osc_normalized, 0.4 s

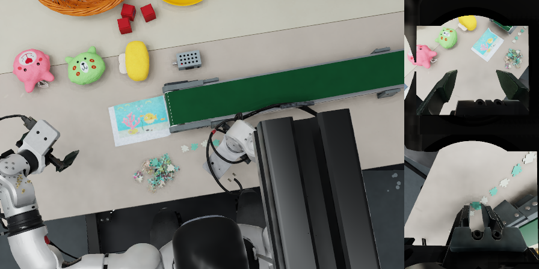R 234 -99 39, 4 0 -100, 78 63 3, 20. L 300 279 155, 40 -49 -77, -77 -64 1, 76. Camera 89 7 1240, 15 -3 -99, -18 -98 0

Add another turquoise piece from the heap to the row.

[0.090, -0.661, -0.004, -0.001, 0.036, 0.010, 0.57, 0.000, 0.000, 0.000, 0.000, 0.000, 0.000, -0.85]
